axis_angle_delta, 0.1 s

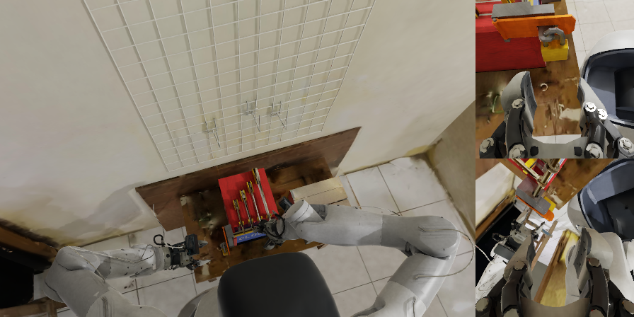R 302 -29 286, 2 45 -89, -61 -70 -37, 50. L 268 163 156, 18 -88 -44, -98 -21 0, 54. Camera 54 43 1481, 41 1 -91, 0 -100 -1

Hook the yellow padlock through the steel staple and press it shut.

done
